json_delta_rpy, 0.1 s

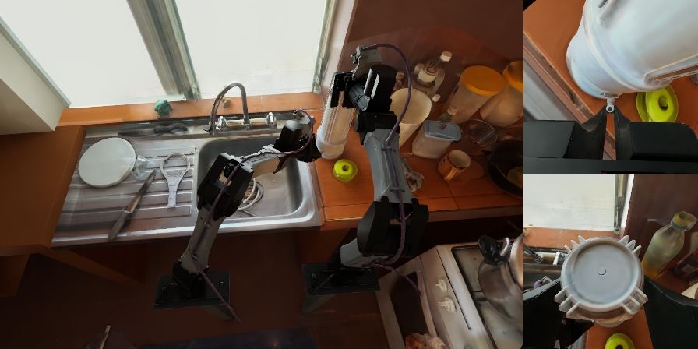R 463 -275 504, 97 5 -24, 6 -100 1, 82. L 416 -222 241, 42 -79 -44, -60 -61 52, 9. Camera -162 12 1085, 52 -2 -86, -8 -100 -2

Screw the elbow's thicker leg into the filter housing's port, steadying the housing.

{"right": {"position": {"x": 0.0, "y": -0.2, "z": -0.3}, "grip": 0.47}, "left": {"position": {"x": -0.4, "y": -0.1, "z": 0.0}, "rotation": {"roll": 2.0, "pitch": -2.1, "yaw": 0.0}, "grip": 0.00}}
